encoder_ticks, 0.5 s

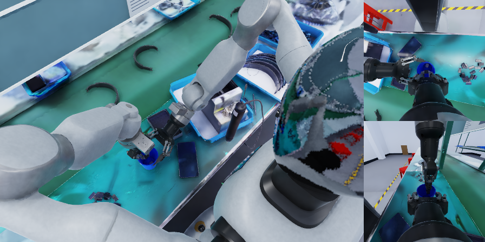R joints -145 -64 60 100 80 24 -14, 396 56 85, 3 85 -53, 100 -4 0, 73. L joints 128 69 -66 -106 -9 -15 37, 402 58 95, -1 -14 -99, -9 99 -14, 19. Camera 37 236 964, 37 -38 -85, -71 -70 0
396,1314,2731,3186,2958,2326,1893,73,3501,2831,1292,839,1940,1880,2470,19

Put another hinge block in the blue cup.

396,1314,2731,3186,2958,2326,1893,60,3557,2843,1288,861,1968,1906,2458,14
